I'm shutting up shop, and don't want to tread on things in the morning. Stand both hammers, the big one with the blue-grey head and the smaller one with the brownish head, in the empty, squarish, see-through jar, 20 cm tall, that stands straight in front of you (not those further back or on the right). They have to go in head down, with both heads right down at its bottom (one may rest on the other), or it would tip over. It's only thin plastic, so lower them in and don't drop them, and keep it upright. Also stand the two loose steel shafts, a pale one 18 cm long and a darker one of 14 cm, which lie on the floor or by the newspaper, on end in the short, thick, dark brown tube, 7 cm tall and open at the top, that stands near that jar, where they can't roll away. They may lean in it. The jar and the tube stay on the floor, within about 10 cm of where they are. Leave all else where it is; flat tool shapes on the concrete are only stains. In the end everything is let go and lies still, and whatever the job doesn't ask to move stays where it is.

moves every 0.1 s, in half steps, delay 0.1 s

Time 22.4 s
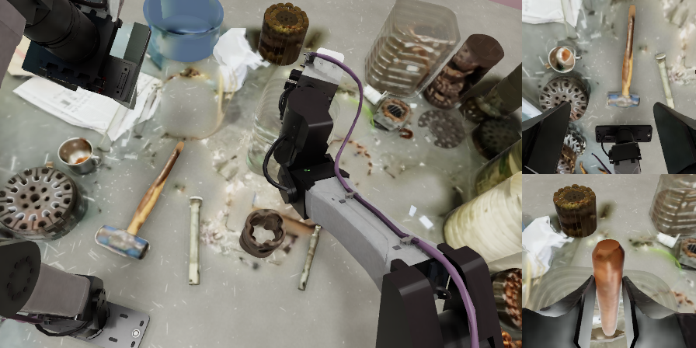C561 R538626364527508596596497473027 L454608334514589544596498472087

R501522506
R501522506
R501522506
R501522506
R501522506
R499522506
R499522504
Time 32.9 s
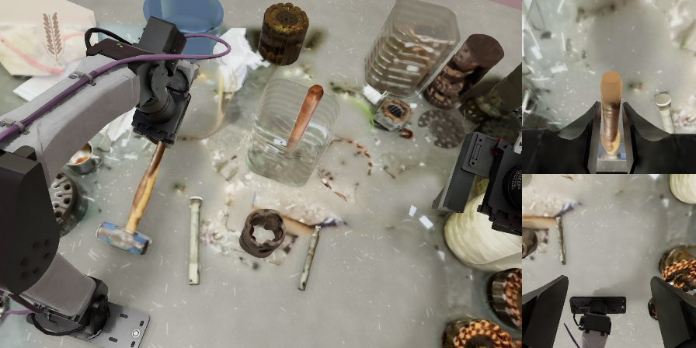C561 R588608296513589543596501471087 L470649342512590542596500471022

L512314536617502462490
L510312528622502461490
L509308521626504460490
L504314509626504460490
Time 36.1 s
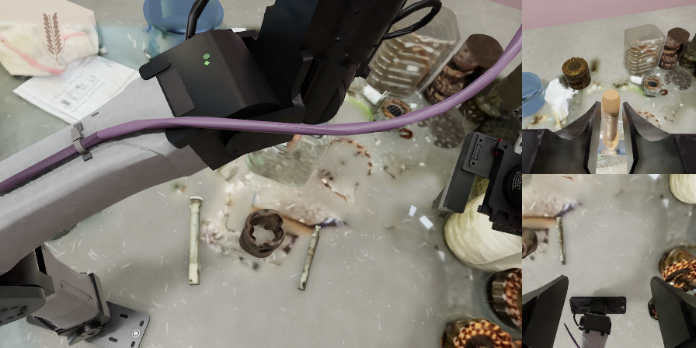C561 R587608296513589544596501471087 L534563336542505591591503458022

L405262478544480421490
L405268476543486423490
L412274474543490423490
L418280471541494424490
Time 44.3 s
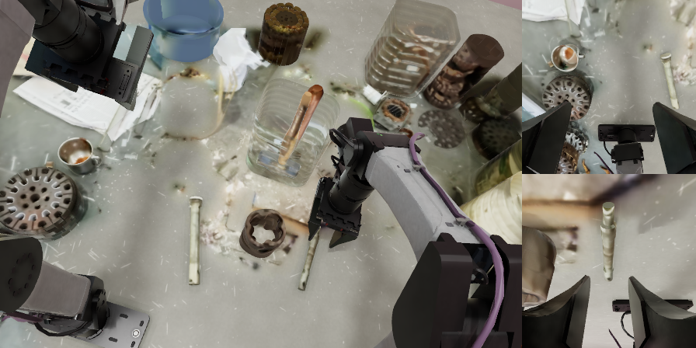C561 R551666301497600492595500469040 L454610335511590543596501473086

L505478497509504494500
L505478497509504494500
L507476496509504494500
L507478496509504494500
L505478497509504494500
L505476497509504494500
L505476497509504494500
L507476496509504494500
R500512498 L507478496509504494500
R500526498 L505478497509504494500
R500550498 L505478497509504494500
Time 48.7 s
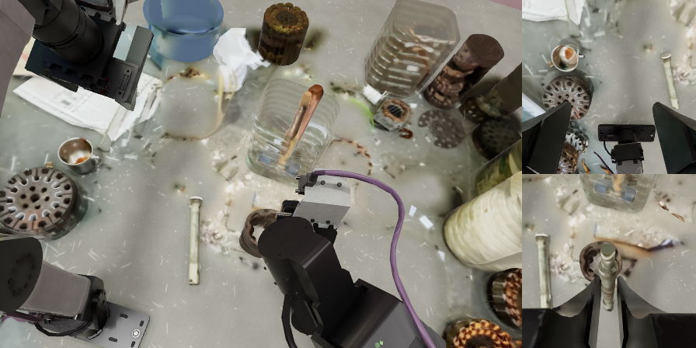C561 R525631298504545589600499496017 L454610335511590543596501473086

R486416558577516508490 L505478497509504494500
R492418549564516513490 L505478497509504494500
R497422535549514516490 L507478496509504494500
R501432522537510519490 L507478496509504494500
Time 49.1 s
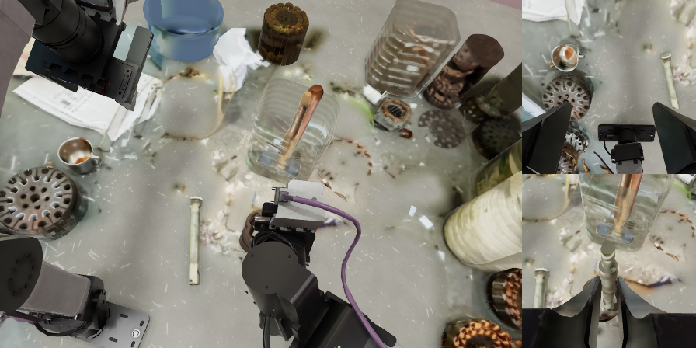C561 R523629304508524597600494494017 L454610335511590543596501473086

R503440514529508518490 L505476497509504494500
R506452509522506516490 L505478497509504494500
R505460505519506514490 L507476496509504494500
R505462505518504515490 L507476496509504494500
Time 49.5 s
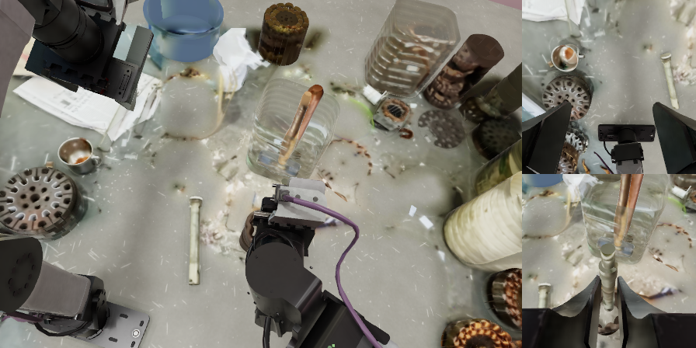C561 R523625305509517598600496491016 L454610335511590543596501473086

R505464505518504515490 L505476497509504494500
R505466505518504515490 L505478497509504494500
R503466505518504515490 L507476496509504494500
R503466503516504515490 L505478497509504494500
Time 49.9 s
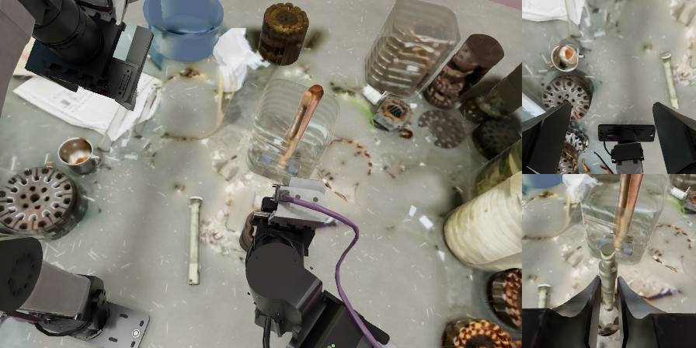C561 R523625305509517598600496491016 L454610335511590543596501473086

R503464503516504515490 L505476497509504494500
R503464503516504515490 L505476497509504494500
R503466503516504515490 L505478497509504494500
R503466503516504515490 L507476496509504494500
R503466503516502515490 L505478497509504494500
R503466505516502515490 L505478497509504494500
R503466505516502515490 L507476496509504494500
R503466503516502515490 L505478497509504494500
R503466503516502515490 L505478497509504494500
R503466505516502515490 L507476496509504494500
R503466505516502515490 L505476497509504494500
R503466505516502515490 L505478497509504494500
R503466503516502515490 L507478496509504494500
R503466505516502515490 L505476497509504494500
R503466503516502515490 L505476497509504494500
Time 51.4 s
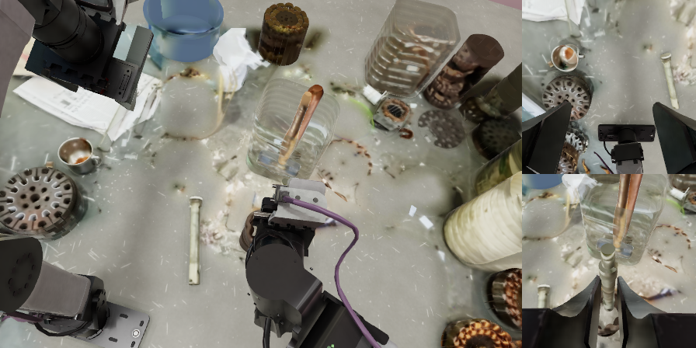C561 R523625305510517598600496491016 L454610335511590543596501473086

R503464503516502515490 L505478497509504494500
R503466503516502515490 L505476497509504494500
R503466503516502515490 L507476496509504494500
R503472505516502519490 L507476496509504494500
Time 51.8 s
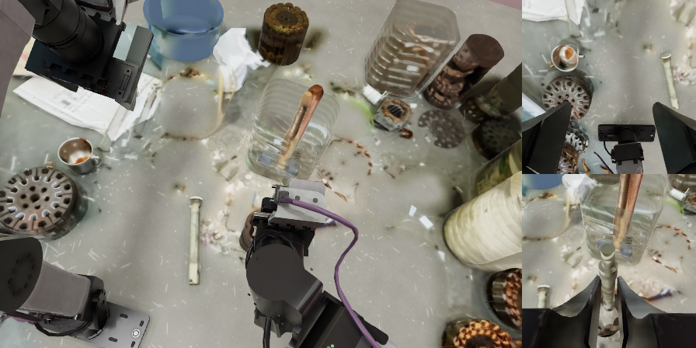C561 R523625305510516598600496491016 L454610335511590543596501473086

R501478506519502520490 L505478497509504494500
R503492505519502520490 L505478497509504494500
R502502508521502522490 L505478497509504494500
R502508508519502520490 L507476496509504494500
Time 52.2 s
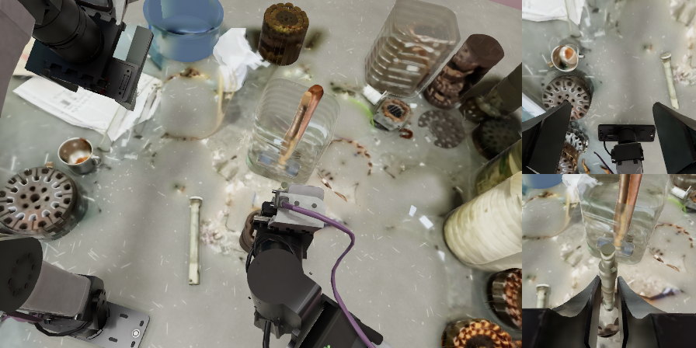C561 R523630305509515598600497491016 L454610335511590543596501473086

R498508509519502520490 L505476497509504494500
R496508511518502519490 L505478497507504494500
R496510511518502519490 L505478497507504494500
R498516519518502519490 L505478497507504494500
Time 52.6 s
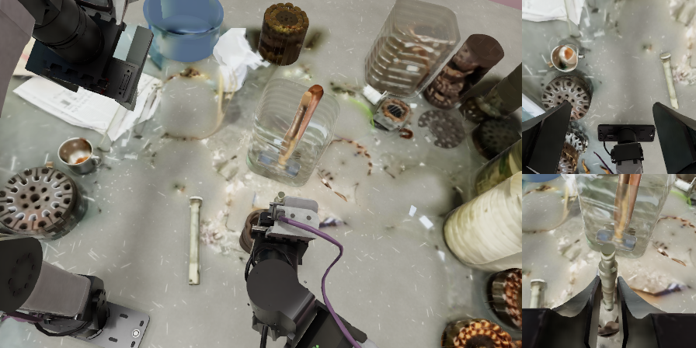C561 R523638305509515598600497491016 L454610335511590543596501473086

R498518527518502519490 L505478497509504494500
R499518535518502519490 L505478497507504494500
R498516537521500520490 L503480497507504496500
R494504530521496522490 L503480497507504496500
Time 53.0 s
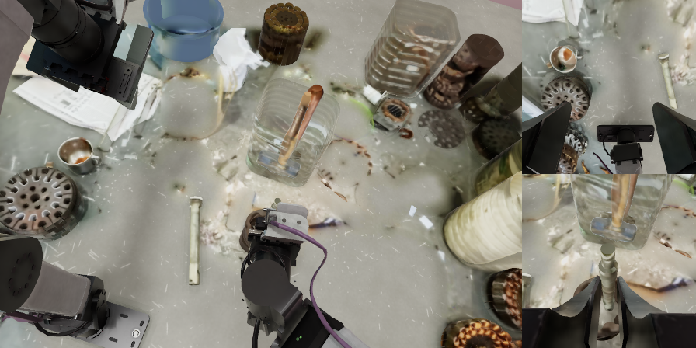C561 R524650308512516598599495488016 L454609335513589543596500472086

R491496523522496524490 L502484498505502497500
R489476517524496524490 L502484498505502497500
R489470515524496524490 L502484498505502497500
R493478508518496519490 L502484498505502497500
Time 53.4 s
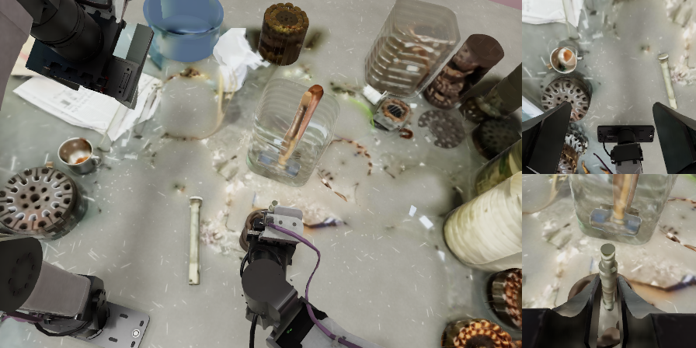C561 R524655309511514598599497489016 L454609335513589544596500472086

R495492503513496513490 L501484496505502497500
R496504499508498508490 L501486496505502497500
R499516496505498505490 L501486496505502497500
R499516496503496505490 L501486496505502497500
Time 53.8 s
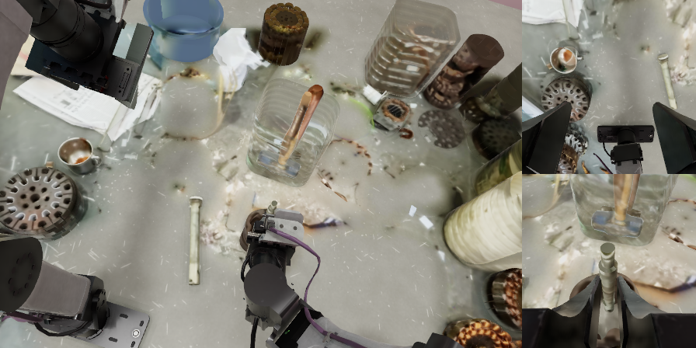C561 R524655310512511599599499488017 L454609335513589544596500472086

R501514496501496506490 L501486496505502497500
R499514494499494504490 L501486496505502497500
R499514496498494502490 L501486496505502497500
R499514496498494502490 L502486498
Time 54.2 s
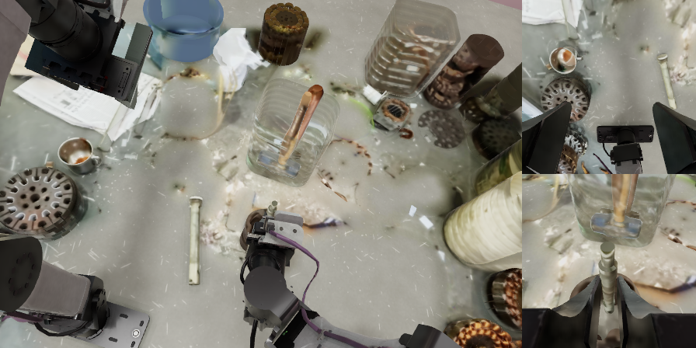C561 R524655310512510599599500488016 L454608335514589544596499471086

R499514496498494502490 L502488498
R499514496498494502490 L502490498
R499514496498494502490 L502492498
R499514496498494502490 L502492498
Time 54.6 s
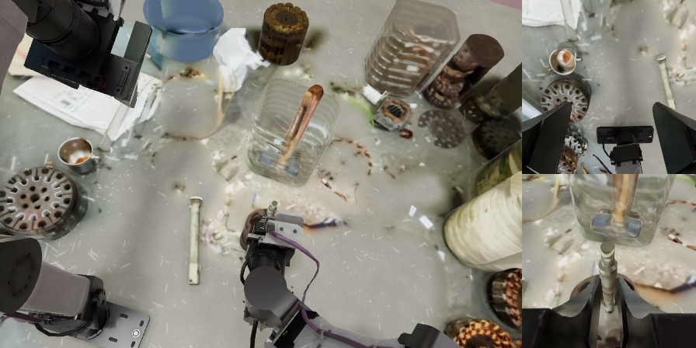C561 R524655310512510599599500488016 L454608335515588544596499471086

R499514496497494503490 L502492498
R499514496497494503490 L502492498
R499514496497494503490 L501494496
R499514496497494503490 L501496496
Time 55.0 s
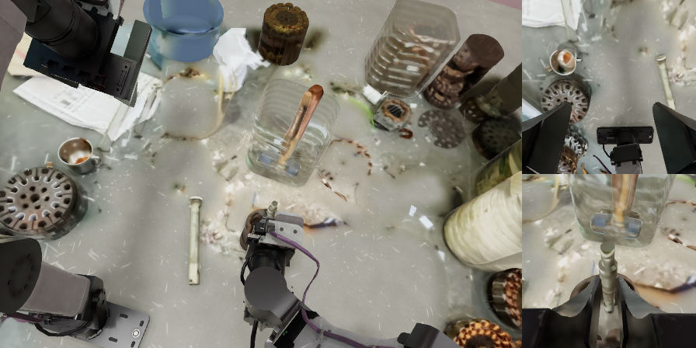C561 R524655310512510599599500488016 L454607335515588545596499471086

R499514496497494503490
R499514496497494503490
R499514496497494503490
R499514496497494503490
R500498498500498502533
R502482500503500503533
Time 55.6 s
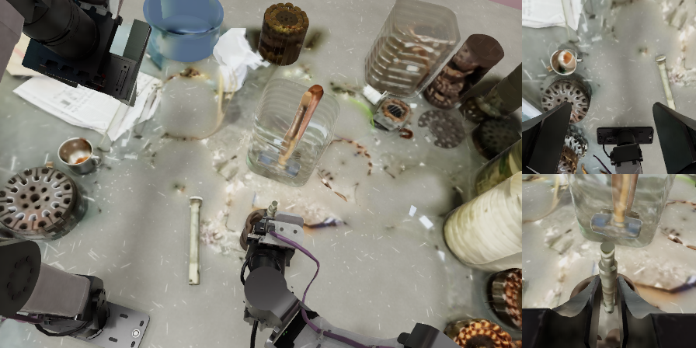C561 R524655310512510599599500488020 L454607334515588546596499471086

R502482500503500503528
R500480500505500505500
R496470493505500505500
R497460484505500505500
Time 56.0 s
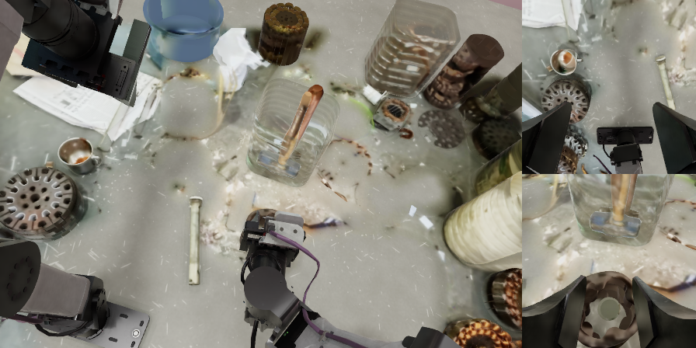C561 R524656309512511599599499488048 L454607334515588546596499471086

R495436460506500507500
R493418438506502507500
R503402421495504505505 L510516492492498502500
R520396416486506501505 L519530484486496501500
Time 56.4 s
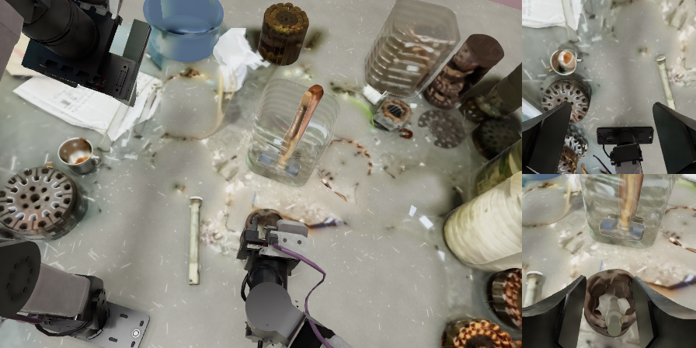C561 R520644301506508599600505493050 L454607334515588546596499471086

R575406443462510496517 L541568462470488503485
R624430467440510489515 L556598447456480505485
R665452486420514483521 L566618436448474507478
R678456490410512489512 L564620435447468512487
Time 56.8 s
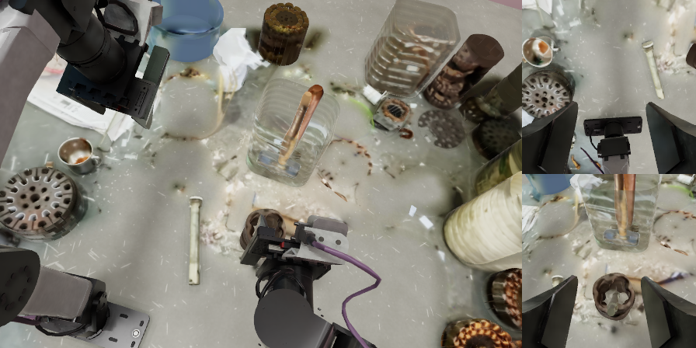C561 R532624298514522597598509484071 L465618326516595528595492471067

R667464478407504498516 L562624437446464514480
R636484468409492504510 L563626443446462516487
R612500471410480508506 L566634447445462518490
R602494478415474514500 L569638450447462518500
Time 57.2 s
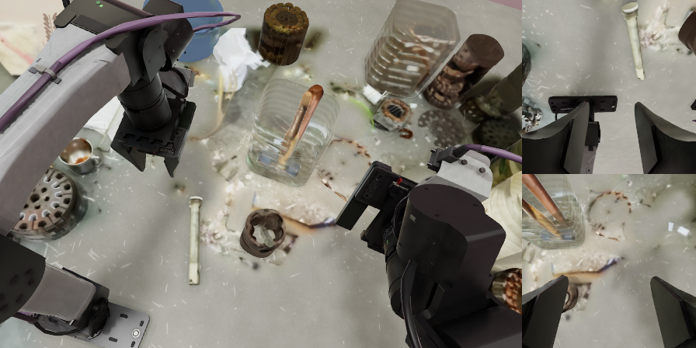C561 R562612299529551581593504464087 L475634316510599504598491483047

R599474483427474520500 L567640453448462515500
R597460483437474522500 L567640453445462512500
R569464481453474520500 L554616466455466510500
R548474475465476516500 L542594475463472508500
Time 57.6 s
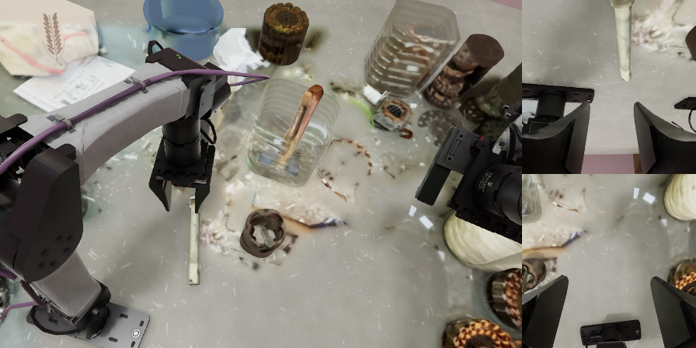C561 R587606301524582553592498461087 L485657307502597475600497500046

R508492470476478513500 L526556486479482505500
R490498474486480509500 L512532487487488505500
R486500481493486506500 L503520487489492505500
R490496490498490502500 L499516484489494506500
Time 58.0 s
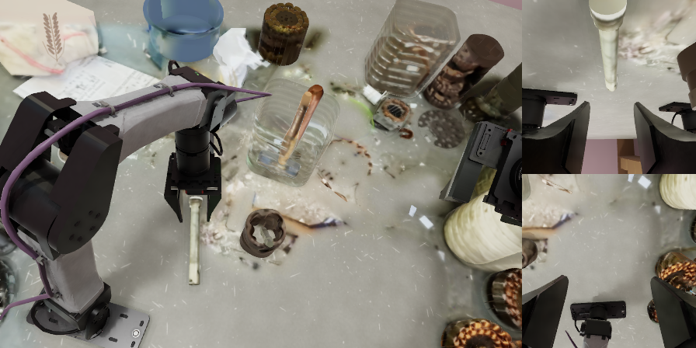C561 R589606298516588544595499468087 L488662308505596471600497507046

R495492497502492502500 L496516482489496506500
R498490498504494501500 L496516482490496508500
R498490500504494501500 L494516483488498509500
R500490500504494499500 L494516483488498509500
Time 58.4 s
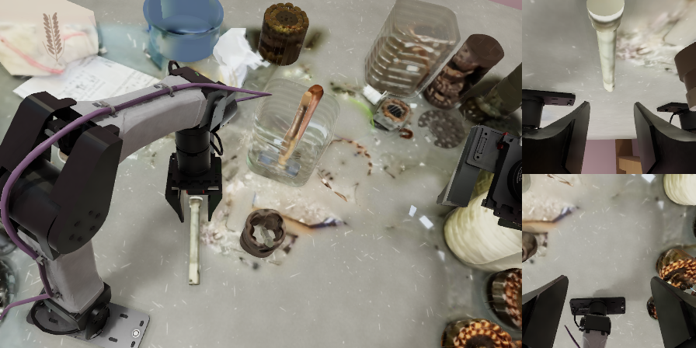C561 R588606297515589544595499469087 L489662308505595471600497507046

R500490502504494499500 L494516483490498508500
R500490502504494499500 L494516483490498508500
R500490502504496499500 L494516483488498509500
R500490502504496499500 L494516483490498508500
R500490502504496501500 L494516483490498508500
R500490502504496499500 L494516483488498509500
R500492502504496499500 L494516483488498509500
R500492502504496501500 L492516483490496508500
R500492502504496501500 L492516483490496508500
R500492502504496499500 L494516483488498509500
R500492502504496499500 L492516483488498509500
R500492502504496499500 L492516483490498508500
R500492502504496499500 L494516483490498508500
R500492502504496499500 L492516483490498508500
R500492502504496499500 L492516483490498508500
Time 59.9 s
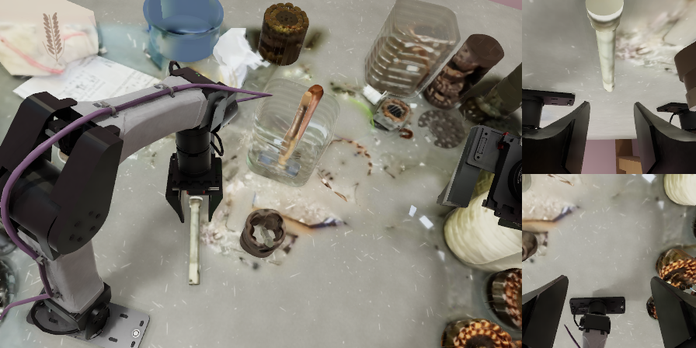C561 R588605297515589544595499470087 L489662307505595471600497507046

R500494502 L492516483490498508500
R500494502 L492516483489498506500
L492516483489498506500
L495514487489498506500
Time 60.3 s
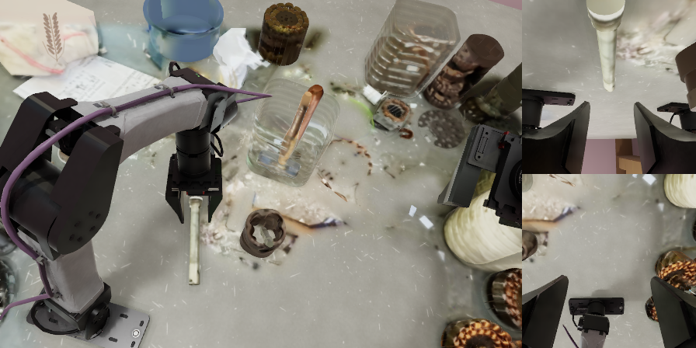C561 R588605297514588545596499471087 L489662307505595470600497507046

L495512489491498506500
L495512489491498506500
L495510489491498506500
L495510489491498506500
L495524487490496508500
L495536485488496509500
L495558485488496509500
L495574487489498506500
